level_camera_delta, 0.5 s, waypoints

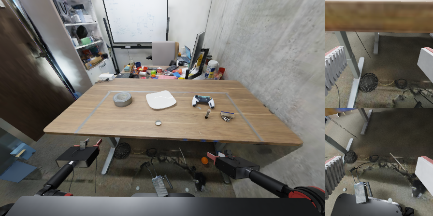R 276 554 256, -33 62 71, 94 31 16, 70. L -408 554 340, 0 35 94, 100 1 -1, 70. Base. Camera 514, 0 66 75, 100 1 0

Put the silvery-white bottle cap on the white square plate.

R262359411504418550500 L500500500 B500500500
